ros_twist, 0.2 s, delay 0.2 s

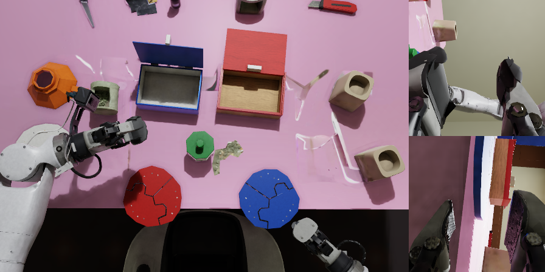R 167 -232 10, 67 73 -14, 10 10 99, 45. L 379 145 182, 36 -93 0, 0 0 100, 38. Camera 229 3 925, 17 0 -98, 2 -100 0

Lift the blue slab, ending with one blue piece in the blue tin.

right_twist: {linear: {x: 0.050, y: 0.056, z: -0.008}, angular: {x: 0.16, y: -0.13, z: 0.01}}
right_gripper: {position: 0.036}
left_twist: {linear: {x: 0.000, y: 0.000, z: 0.000}, angular: {x: 0.00, y: 0.00, z: 0.00}}
left_gripper: {position: 0.039}
